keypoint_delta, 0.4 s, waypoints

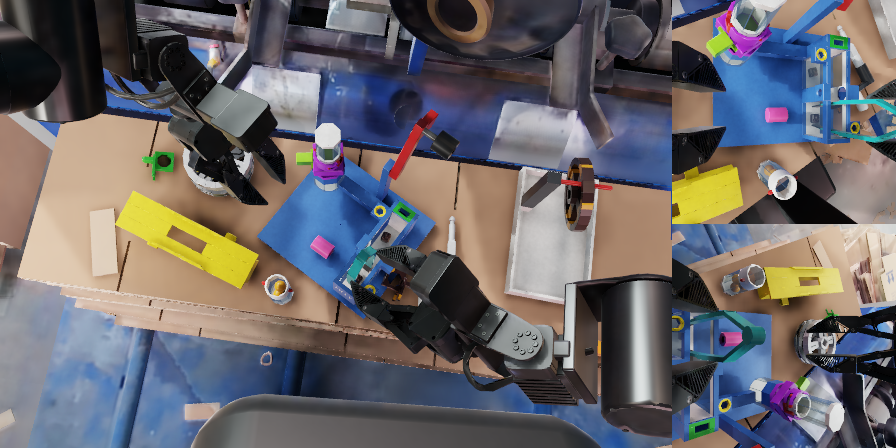R 46 719 120, -58 67 46, 61 -1 79, 45. L -93 736 242, 37 88 -29, -61 0 -79, 32. Camera 773, 0 97 25, 100 0 0

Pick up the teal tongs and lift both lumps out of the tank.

R499500499507500508493501490 L500500500497500496503500503
